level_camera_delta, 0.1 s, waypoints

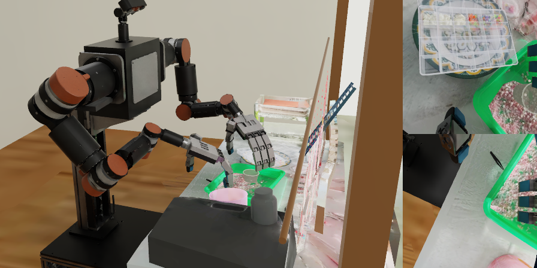R -3 798 1708, -34 94 4, -82 -32 47, 120, tips -101 -41 148, -150 -183 138, -121 -200 135, -92 -217 133. L 183 799 1919, -4 97 24, 82 17 -55, 145, tips -104 36 147, -160 209 124, -127 221 126, -95 235 127. Camera 868, 0 34 94, 100 0 0

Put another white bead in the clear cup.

R500504499500500500501r501501500 L500501501500500500499t499500500i500500500r500500500
